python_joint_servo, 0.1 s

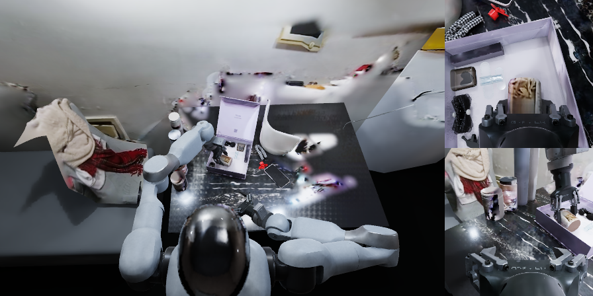R joints -34 24 -59 127 50 -5 23, 348 -49 120, 61 61 -51, 71 -71 0, 100. L joints -3 -81 63 -34 -13 -3 64, 613 -18 25, -3 -36 -93, -91 40 -12, 57. Camera -84 -23 1309, 52 1 -85, 0 -100 -2
right.servo_j([-0.590, 0.411, -1.024, 2.224, 0.867, -0.092, 0.408])
right.gripper.move(0.100)
left.servo_j([-0.050, -1.416, 1.100, -0.597, -0.227, -0.044, 1.123])
left.gripper.move(0.057)

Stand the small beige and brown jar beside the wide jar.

right.servo_j([-0.590, 0.411, -1.024, 2.224, 0.868, -0.092, 0.409])
right.gripper.move(0.101)
left.servo_j([-0.059, -1.408, 1.098, -0.616, -0.228, -0.031, 1.129])
left.gripper.move(0.016)
